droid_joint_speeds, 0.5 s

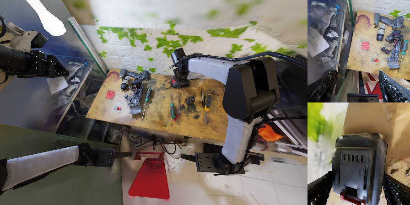R joints 23 125 95 -41 15 99, 465 -156 36, 38 -12 -92, -91 -21 -35, 81. L joints 13 78 100 -85 7 10, 277 357 304, 45 -1 -89, 2 -100 2, 70. Camera 34 -15 561, 45 5 -89, 4 -100 -3

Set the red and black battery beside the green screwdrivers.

[0.01, -0.14, 0.20, -0.35, -0.05, -0.13, 0.57, 0.00, 0.00, 0.00, 0.00, 0.00, 0.00, 0.26]
